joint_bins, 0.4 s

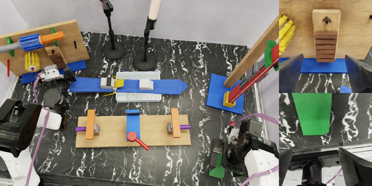R joints -17 76 46 -61 0 -6, 157 -354 70, -1 0 -100, -17 -98 0, 84. L joints -5 121 41 87 -27 3, 487 338 116, 92 37 11, 37 -93 1, 75. Camera 57 -41 893, 41 3 -91, 10 -100 1

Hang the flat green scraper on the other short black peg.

127 137 113 152 128 127 234 128 128 128 128 128 128 211
